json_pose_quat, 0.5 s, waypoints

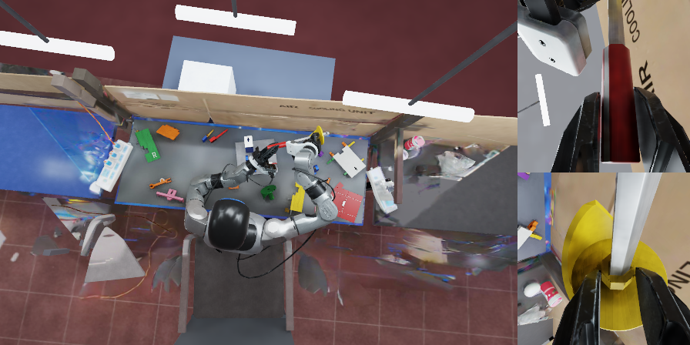R 373 -244 256, 71 -30 -63, 70 30 64, 21. L 320 -98 248, 66 -66 36, 64 25 -73, 19. Camera 55 -72 1270, 15 2 -99, 15 -99 0
{"right": {"position": [0.373, -0.244, 0.256], "rotation": [0.410, 0.577, 0.696, 0.122], "gripper": 0.021}, "left": {"position": [0.320, -0.098, 0.248], "rotation": [0.552, -0.032, 0.566, -0.611], "gripper": 0.019}}

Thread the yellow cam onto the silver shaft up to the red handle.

{"right": {"position": [0.372, -0.244, 0.254], "rotation": [0.405, 0.578, 0.698, 0.122], "gripper": 0.000}, "left": {"position": [0.324, -0.108, 0.246], "rotation": [0.548, -0.031, 0.570, -0.612], "gripper": 0.000}}
